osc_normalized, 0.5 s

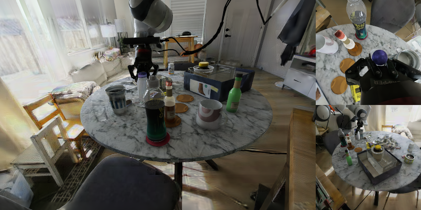R 691 184 141, -28 41 -87, 83 56 0, 39. Camera 259 574 352, 59 -65 -47, -76 -65 -5

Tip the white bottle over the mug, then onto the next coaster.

[-0.036, -0.036, 0.016, -0.028, 0.037, -0.024, 1.00]
